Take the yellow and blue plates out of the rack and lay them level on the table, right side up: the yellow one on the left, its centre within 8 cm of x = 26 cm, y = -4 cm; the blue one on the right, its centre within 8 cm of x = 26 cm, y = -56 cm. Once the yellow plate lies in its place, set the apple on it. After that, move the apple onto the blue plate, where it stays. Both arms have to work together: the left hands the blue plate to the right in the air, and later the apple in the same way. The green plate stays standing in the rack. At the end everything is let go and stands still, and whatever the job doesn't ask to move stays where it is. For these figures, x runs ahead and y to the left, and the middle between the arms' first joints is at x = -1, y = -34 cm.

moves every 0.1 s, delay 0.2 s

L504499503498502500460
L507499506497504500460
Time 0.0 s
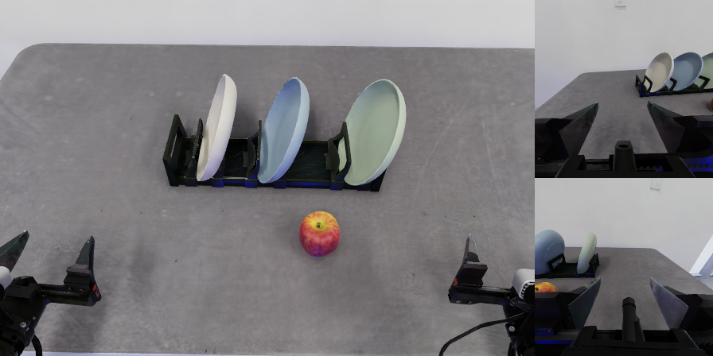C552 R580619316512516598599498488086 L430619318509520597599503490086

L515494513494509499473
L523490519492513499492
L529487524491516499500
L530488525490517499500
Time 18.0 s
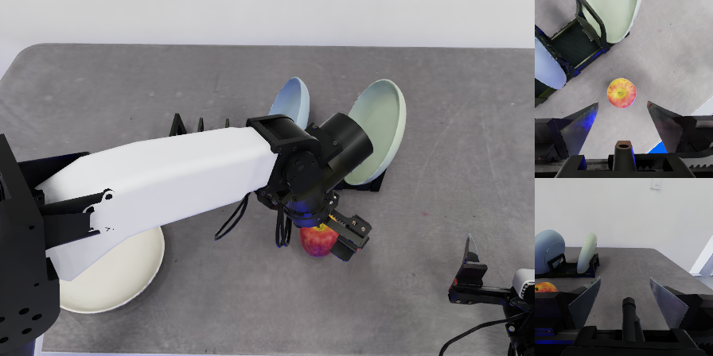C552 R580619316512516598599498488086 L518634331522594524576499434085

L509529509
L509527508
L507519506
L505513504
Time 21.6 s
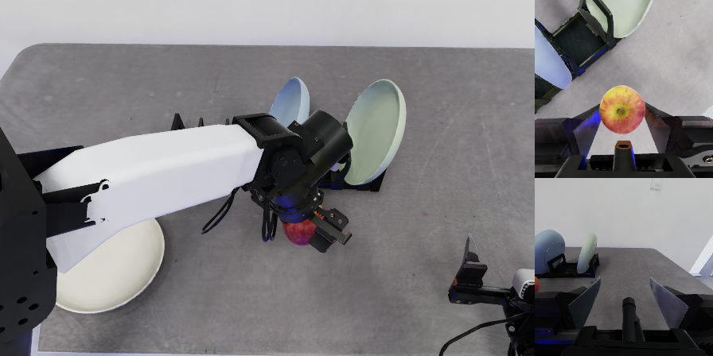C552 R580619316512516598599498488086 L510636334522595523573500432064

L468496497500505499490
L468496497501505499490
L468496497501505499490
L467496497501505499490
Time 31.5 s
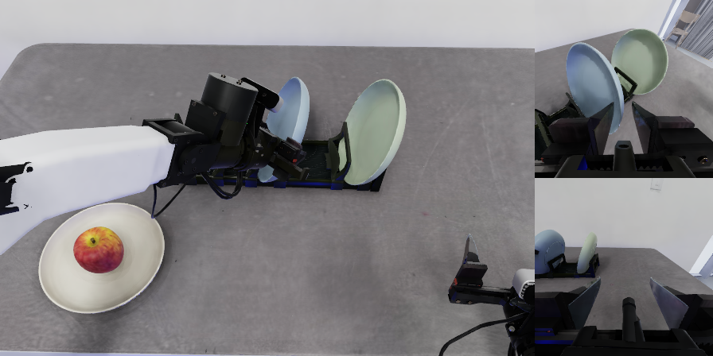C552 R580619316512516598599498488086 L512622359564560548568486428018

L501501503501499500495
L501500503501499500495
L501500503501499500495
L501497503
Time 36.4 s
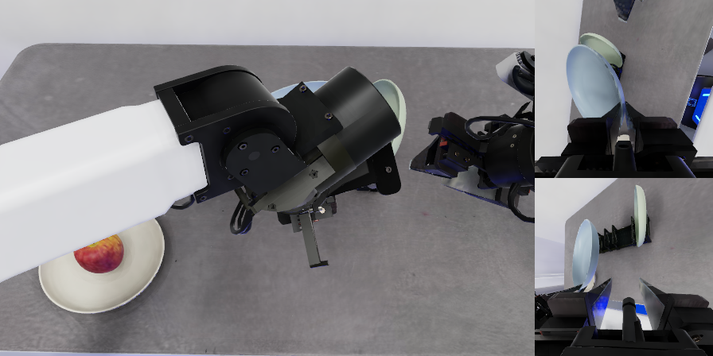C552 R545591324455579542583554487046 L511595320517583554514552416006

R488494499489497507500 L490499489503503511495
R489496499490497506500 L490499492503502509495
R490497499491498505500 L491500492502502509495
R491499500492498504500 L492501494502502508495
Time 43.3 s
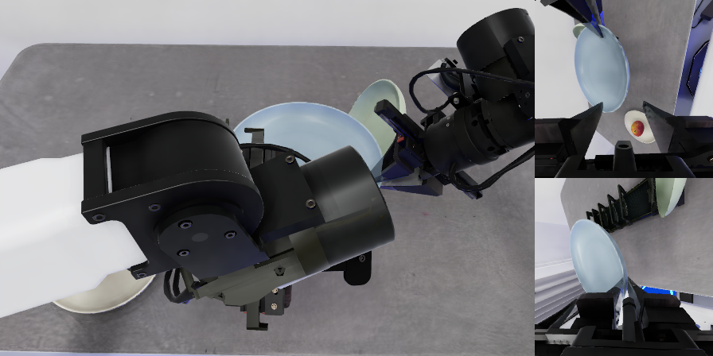C552 R533597322441579519575562476005 L495591308508580559500560420083

R520517487500502501495 L479519501495500483500
R520518488500502501495 L479519500496500484500
R521519491501502501495 L480519501496500484500
R521519492501502501495 L479518501496500483500
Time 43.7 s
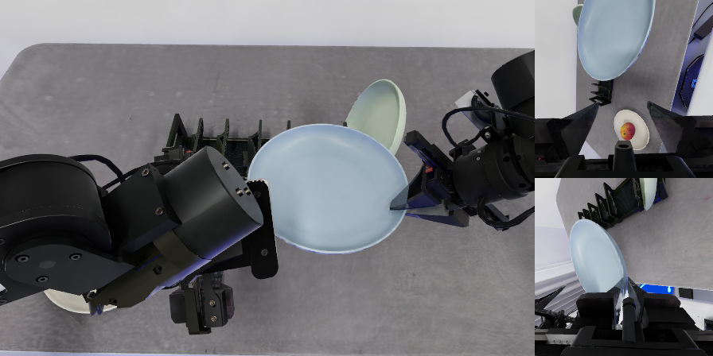C552 R540603316442579521574562472005 L482598309520580557515555418085

R520520493 L480517502496501483500
R520521494501501501495 L480516502497501483500
R520522495501501501495 L481517502497502483500
R520522496501501501495 L481516502497502483500
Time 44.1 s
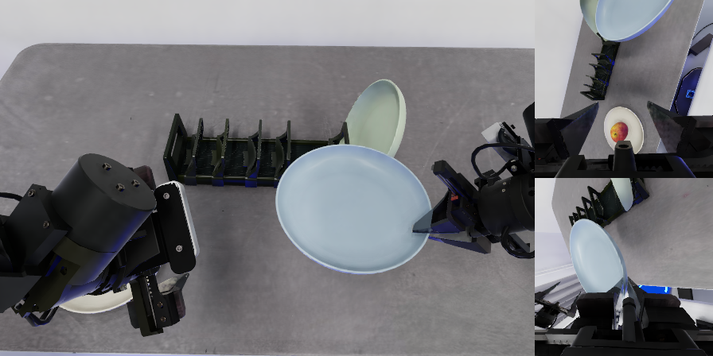C552 R549612313442578523572562470005 L469606310530578555528548417085

R519522496501501501495 L481516503498502483500
R518522497501501501495 L481515503498503483500
R518523497501501501495 L481515503499503483500
R518523498501501501495 L481514503499504483500
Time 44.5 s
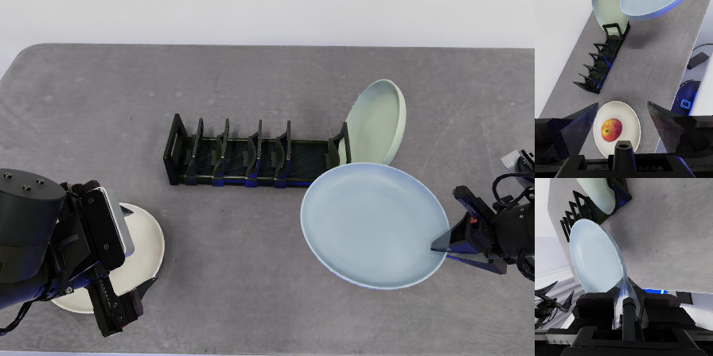C552 R557620312443578525571562467005 L457614312541574554541538417085

R517524498501501501495 L481513503500504483500
R516524499501501502495 L481512503501504483500
R516524499501501502495 L481513503501504483500
R515524499501502501495 L480513504502504483500
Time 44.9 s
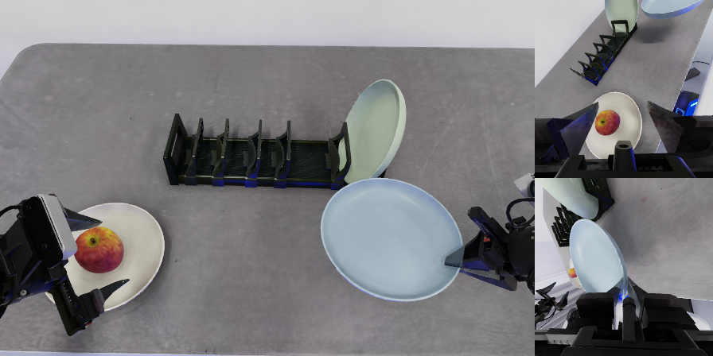C552 R564630312443578526569563464005 L445622314551568553550526418085

R514525499 L479512505502503484500
R513526499501501502495 L478512505503503484500
R511526499501501502495 L479512506503502484500
R508522499 L482510506504502486500
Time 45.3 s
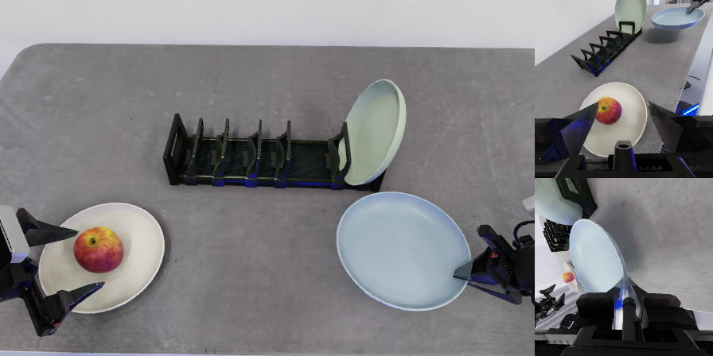C552 R570640312444578528568563462005 L434630315561560551556513418085

R505516500 L488505506505502489500
R502513500501500501496 L491503506504501490500
R500511499 L492502506504500490500
R499509498 L493502505503500491500
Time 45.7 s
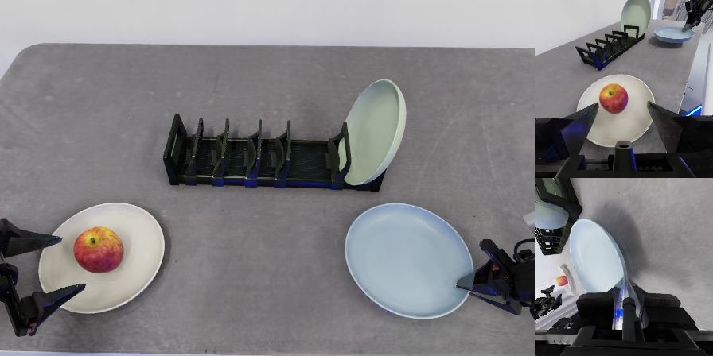C552 R573647312444578529568563462005 L427635317568553551557506418085

R499508498 L496501504503500492500
R499506498 L497500504503500493500
R499505498 L498499504503500494500
R498505497 L498498504503499494500
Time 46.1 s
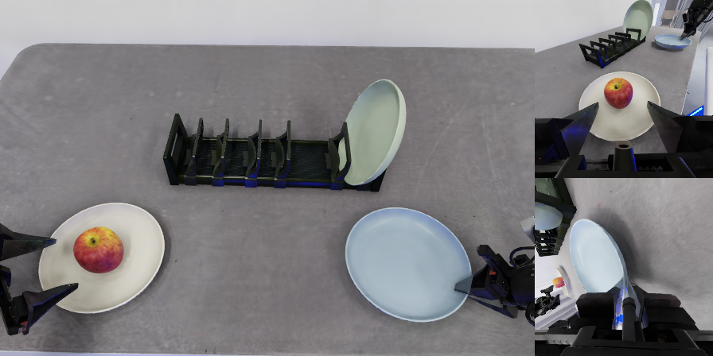C552 R574651312444578530568563462005 L424638318571550551557501418085

R498506497 L498499504503499493500
R498506497499500502495 L498499504503499493500
R499506496 L500498504503499494500
R500506495498500499518 L502496503503499495500
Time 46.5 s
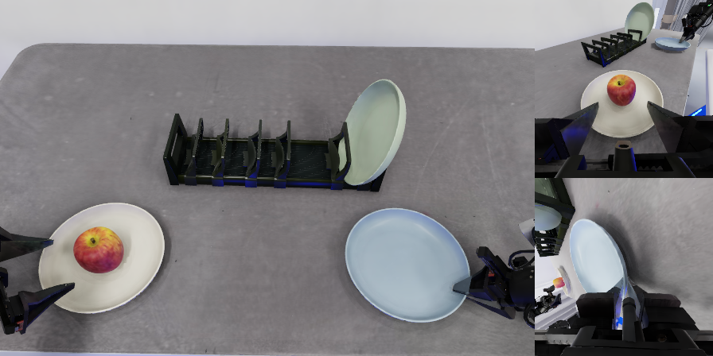C552 R574652313443576531566565463005 L422640319572547551558499418085

R501505494497500499518 L502495503503499495500
R501505494497500499513 L502495503503499496500
R502506494497500498500 L502495502503499496500
R502506493497500498500 L503495502503500496500
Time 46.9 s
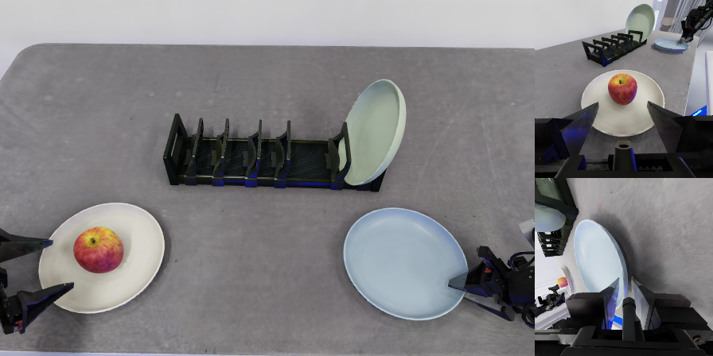C552 R573652313441574532565567464020 L422640319572547551558499419085

R502506493497500498500 L503495502503500496500
R501506493496500497500 L503495502503499496500
R502506493496500497500 L503495502503499496500
R502506493496500497500 L503495502503499496500
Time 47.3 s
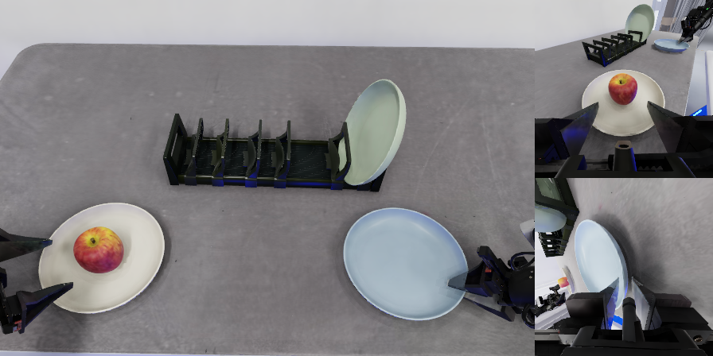C552 R573652313441574533564567464020 L422640319572547551558499418085

R502506493496500498500 L503495503503499496500
R502506493496500498500 L503494503503499496500
R502506493496500498500 L503494503503499496500
R502506493497500497500 L503494503503499496500
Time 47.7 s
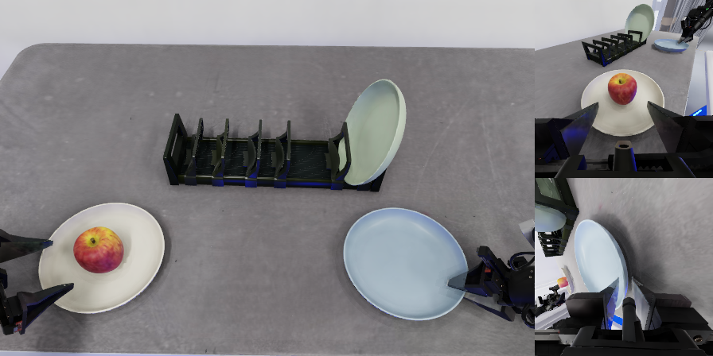C552 R573652313441574532565567464020 L422640319572547551558499418085

R502506493497500497500 L503495503503499496500
R502506494496500498500 L503495502503499496500
R502506494496500498500 L503495502503499496500
R502506494496500498500 L503494502503500496500
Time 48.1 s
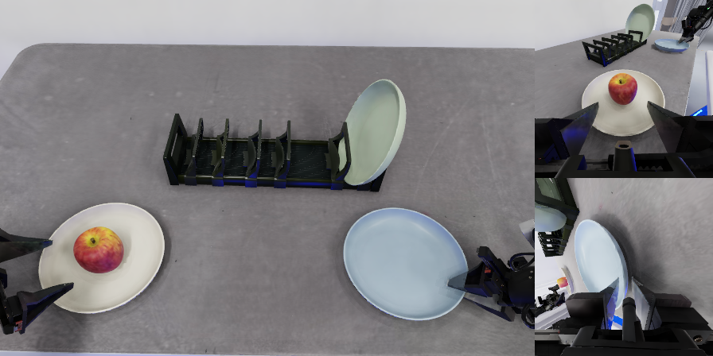C552 R573652313441574533565567464021 L422640319572547551558499419085

R502506494497500497500 L503494503503500496500
R502506494497500497500 L503495503502499496500
R502506494497500497500 L503495502502499495500
R502506494497500497500 L503495502502499496500
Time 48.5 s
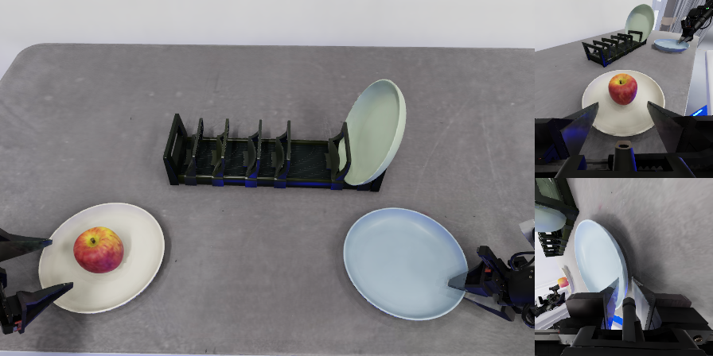C552 R573652313441574533565567464021 L421640319572547551558500418085

R502506494496500497500 L503495502503499496500
R502506494496500498500 L503495502503499496500
R502506494496499498500 L503495502503500496500
R502506494497499497500 L503495503503500496500
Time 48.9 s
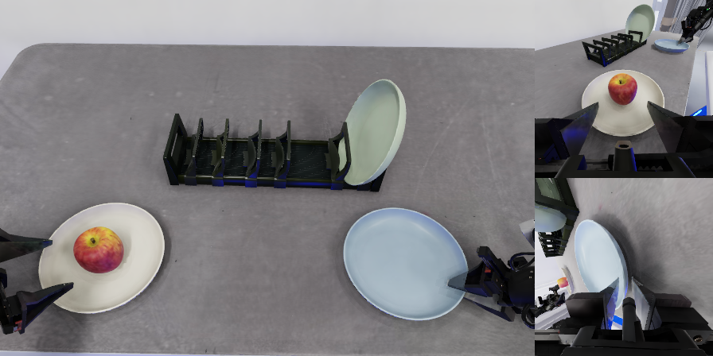C552 R573652313441574532565567464021 L422640319572547551558499419085

R502506494497500497500 L503495502503499496500
R502506494497500497500 L503495502502499496500
R502506494497500497500 L503495502502499496500
R502506494497499497500 L503495503503499496500
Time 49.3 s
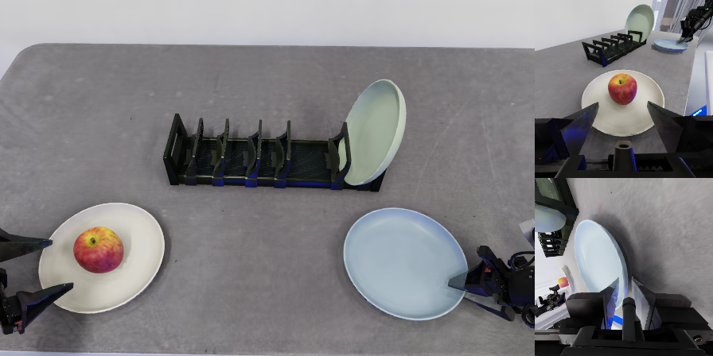C552 R573652313441574532564567464021 L422640319573547551558499418085

R502506494497499497500 L503495502503499496500
R502506494497500497500 L503495502503499496500
R502506494497500497500 L503495503503499496500
R502506494496500497500 L503495503503499496500
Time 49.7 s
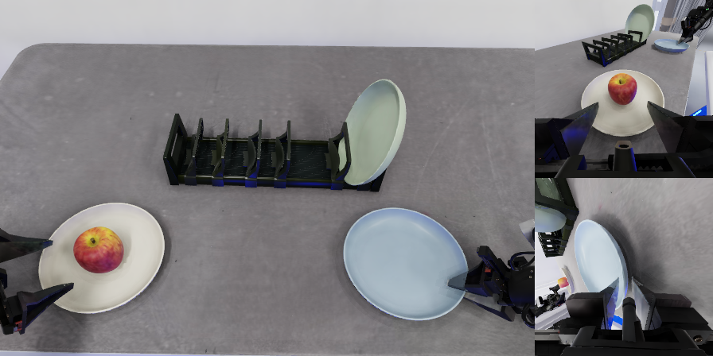C552 R573652313441574532565567464021 L422640319572547551558499418085

R504503493496499498500 L507497506503499496500
R506500491496499498500 L511499510503499496500
R507495491497499498500 L518503516503499496500
R506490492 L522506520503499496500
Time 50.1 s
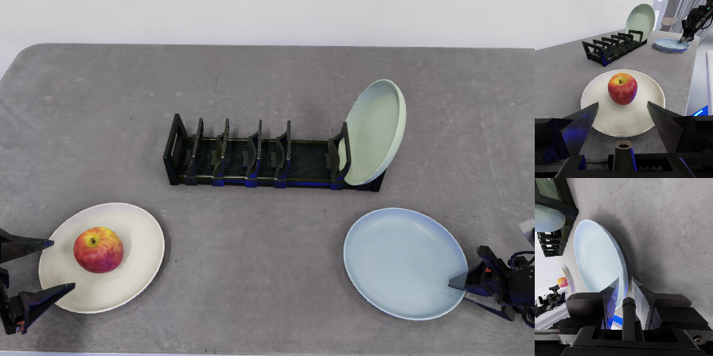C552 R574652313442575531565566463021 L423641320572547551558499419085

R504483493500498499500 L522506520503499496500
R503479493500496500500 L519504519503499496500
R499476493500494500540 L514501514502499496500
R495476494500492500540 L510501510502499496500
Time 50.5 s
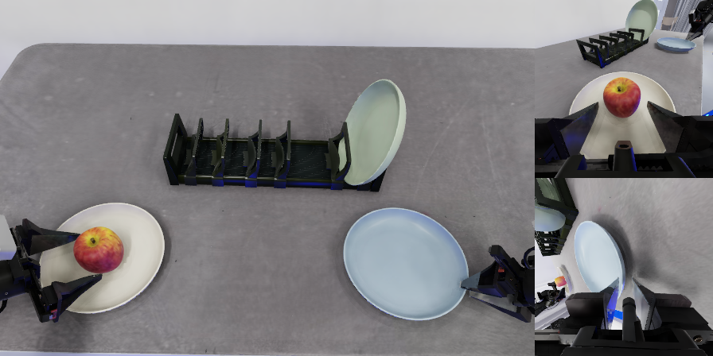C552 R577646311444577530568564464021 L431645326572546552558499419085

R491475495500491500540 L507500504501500496460
R488475496500490500531 L504498502501501497460
R485475496500489500519 L504497500501501497460
R484476497501489499508 L504498499501501497460
